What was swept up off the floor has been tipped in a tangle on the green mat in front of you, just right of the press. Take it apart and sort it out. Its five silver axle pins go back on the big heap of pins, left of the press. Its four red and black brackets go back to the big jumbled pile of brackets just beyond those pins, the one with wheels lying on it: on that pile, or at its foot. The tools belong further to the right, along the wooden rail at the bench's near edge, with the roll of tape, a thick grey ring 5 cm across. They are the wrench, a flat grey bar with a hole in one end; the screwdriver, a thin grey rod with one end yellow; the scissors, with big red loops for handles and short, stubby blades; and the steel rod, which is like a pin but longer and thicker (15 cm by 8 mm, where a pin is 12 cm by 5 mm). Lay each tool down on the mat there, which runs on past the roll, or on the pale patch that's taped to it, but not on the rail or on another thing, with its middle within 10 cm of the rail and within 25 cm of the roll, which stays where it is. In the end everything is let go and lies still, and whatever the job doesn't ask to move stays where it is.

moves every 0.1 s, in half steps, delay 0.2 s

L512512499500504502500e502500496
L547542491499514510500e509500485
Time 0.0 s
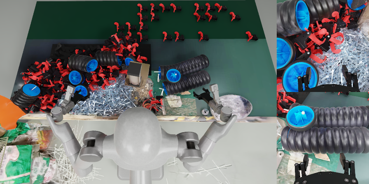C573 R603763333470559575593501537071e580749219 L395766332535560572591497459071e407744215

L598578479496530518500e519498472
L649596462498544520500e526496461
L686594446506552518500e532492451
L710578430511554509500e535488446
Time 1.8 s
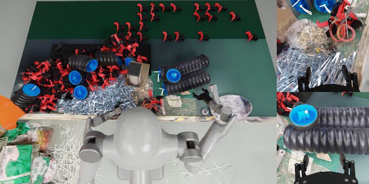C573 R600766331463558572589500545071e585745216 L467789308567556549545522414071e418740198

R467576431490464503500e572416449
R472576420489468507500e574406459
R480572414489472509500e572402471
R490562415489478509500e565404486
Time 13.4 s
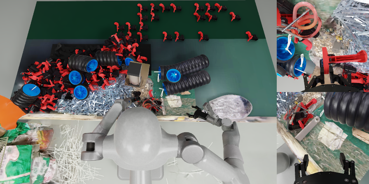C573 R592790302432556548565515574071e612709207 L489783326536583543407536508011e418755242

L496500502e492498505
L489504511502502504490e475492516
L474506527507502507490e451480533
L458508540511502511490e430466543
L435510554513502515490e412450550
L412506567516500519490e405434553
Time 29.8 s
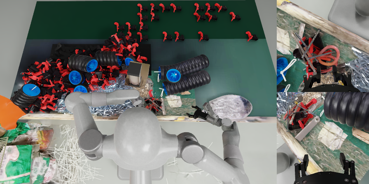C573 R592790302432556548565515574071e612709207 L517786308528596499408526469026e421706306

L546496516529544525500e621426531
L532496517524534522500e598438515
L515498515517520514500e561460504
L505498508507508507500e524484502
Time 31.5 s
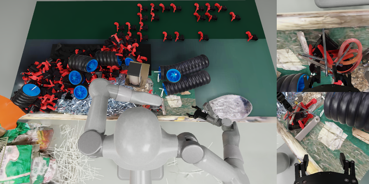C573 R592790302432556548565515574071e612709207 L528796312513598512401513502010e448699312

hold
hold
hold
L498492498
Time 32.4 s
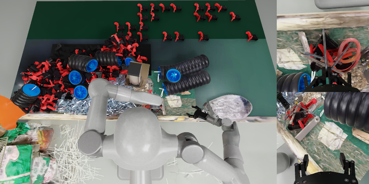C573 R592790302432556548565515574071e612709207 L528791311513599511401512502004e447697313

L501464506
L501488506
hold
hold
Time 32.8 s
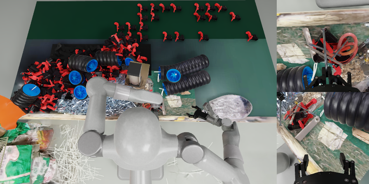C573 R592790302432556548565515574071e612709207 L528784312513598511401513502004e445694313

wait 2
L496500502500500498496e492502501
L488502505497502494496e472510501
L480506504495506488496e447520497
L468512503493510485496e423530491
L454514498490512481496e402538483
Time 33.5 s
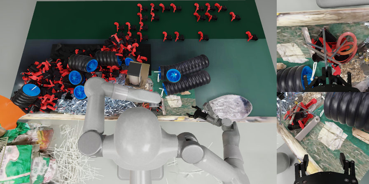C573 R592790302432556548565515574071e612709207 L525785313519598509402518506004e436697312

L441516492490512479496e387540471
L428516483490512479496e377540457
L419514473490512479496e376536441
L410512464490512481496e377530427
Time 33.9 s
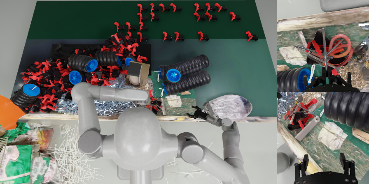C573 R592790302432556548565515574071e612709207 L512788311534594500407534514004e414703305

L403510453491512485496e384520417
L404508445493512489496e395510411
L408506440493510491496e411502412
L416504440491510493496e426494417
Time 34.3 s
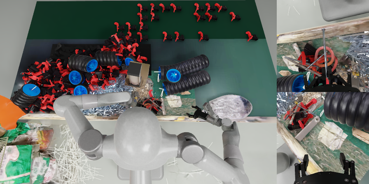C573 R592790302432556548565515574071e612709207 L493789301543590492413544522004e393707290

L429502446494508497496e445490429
L448500459496506498496e463490447
L471498473e479494468
L489498489e493498487
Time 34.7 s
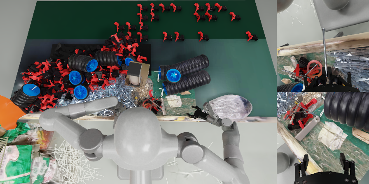C573 R592790302432556548565515574071e612709207 L480790292545588486415547525004e382706278

L500500496
hold
hold
hold
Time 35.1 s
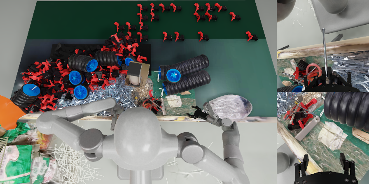C573 R592790302432556548565515574071e612709207 L479790291545588485415547525004e380705276

L494504505498500502496e503498508
L480514522495500511496e510492521
L458522546492498519496e518482540
L437526572491496527496e525466554
L417518598493494533496e532452561
L405500621495492537496e538438565
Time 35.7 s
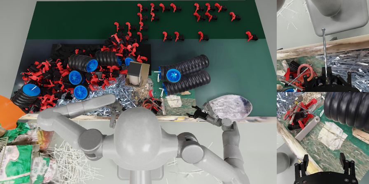C573 R592790302432556548565515574071e612709207 L468794301531593479408535519004e385699284

L395476639499488536496e542424560
L394452649505484534496e543416550
L399432644509482531496e542414540
L414422627511484527496e539422528
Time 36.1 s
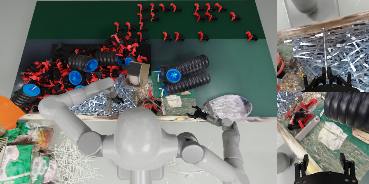C573 R592790302432556548565515574071e612709207 L450790324512597479402515511004e391688293

L431426601510488519496e530438517
L458450562507492511496e519462508
L482480526505496506496e508484503
L496496504
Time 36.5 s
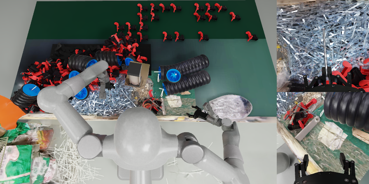C573 R592790302432556548565515574071e612709207 L436776344500599485400500501004e397676298

hold
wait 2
L500524500500500500507
L500548500
L502562496
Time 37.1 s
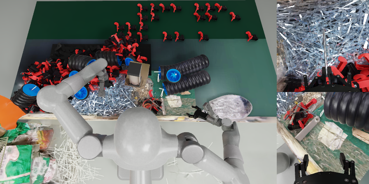C573 R592790302432556548565515574071e612709207 L435779345500599486400500501004e398677298

L502560498
L502560498
L502560498
L502556498
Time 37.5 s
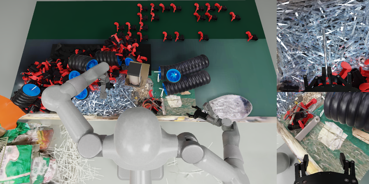C573 R592790302432556548565515574071e612709207 L435790345500599486400500501005e399682300

L502554498
L502542496
L502528496
L502520500
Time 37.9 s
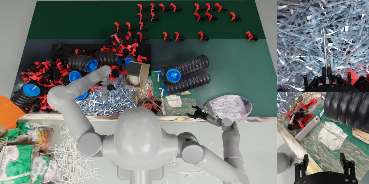C573 R592790302432556548565515574071e612709207 L435801345500599486400500501005e402688302

L502522498
L500514498498500500516
L500506498498500500516
L502500500500500500512
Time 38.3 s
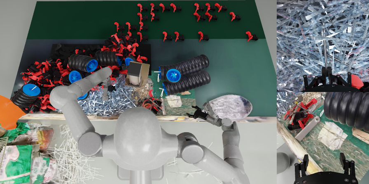C573 R592790302432556548565515574071e612709207 L435804345500599485400500501008e403691302

hold
hold
hold
hold
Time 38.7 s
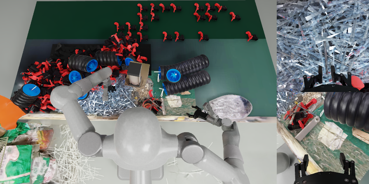C573 R592790302432556548565515574071e612709207 L436803345500599485400500501019e402689302

L500484502
L498466502
L496446504500500500508
L496436504500500500508
L496460504502500500506
L496488502
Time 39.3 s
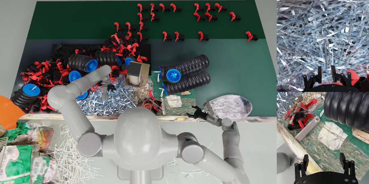C573 R592790302432556548565515574071e612709207 L436794345500599485400500501025e401686302

hold
hold
hold
hold
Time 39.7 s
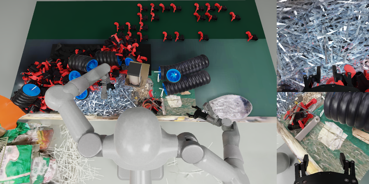C573 R592790302432556548565515574071e612709207 L436792345500599486400500501026e400685301

L515508491497498494500e500506500
L569526461494492478500e498520498
L637544423488480459500e493538495
L688544390481472444500e491554491
L713526373476464436500e489564485
L715500373472456434500e486570479
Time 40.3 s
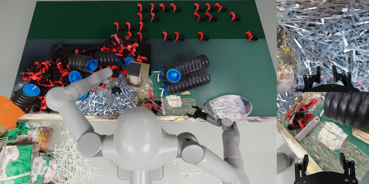C573 R592790302432556548565515574071e612709207 L467800329535591480407532482026e399693299

L700472385470450437500e485570473
L670454406471446445500e485566469
L632448427472448456500e487560467
L595450447475456466500e489550469
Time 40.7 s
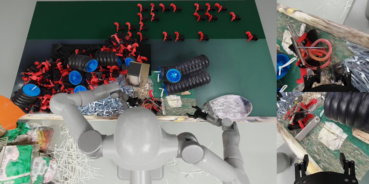C573 R592790302432556548565515574071e612709207 L503794311574566486438558447026e396704295

L563460464482466476500e492538475
L532476481489480487500e495522484
L511490491493492495500e497510492
L504496500
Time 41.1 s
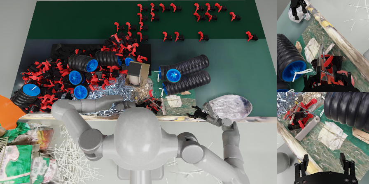C573 R592790302432556548565515574071e612709207 L517787303586551498464558427026e395711290

hold
hold
hold
L518508500
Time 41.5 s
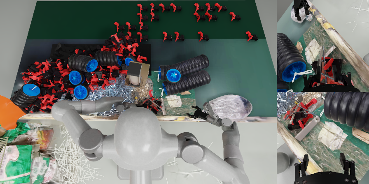C573 R592790302432556548565515574071e612709207 L518786303586550498465558426026e395713290

L528516501
L532516497
L518508500
L516506498
L516508500
